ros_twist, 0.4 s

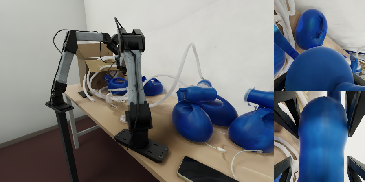R 444 75 231, 91 41 -9, 37 -68 63, 78. L 468 108 262, 41 -63 -66, 19 -65 74, 68. Camera -312 -514 333, 78 54 -30, 57 -82 0

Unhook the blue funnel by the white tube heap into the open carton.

right_twist: {linear: {x: -0.087, y: -0.050, z: 0.010}, angular: {x: 0.02, y: -0.01, z: -0.01}}
right_gripper: {position: 0.079}
left_twist: {linear: {x: 0.000, y: 0.000, z: 0.000}, angular: {x: 0.00, y: 0.00, z: 0.00}}
left_gripper: {position: 0.027}
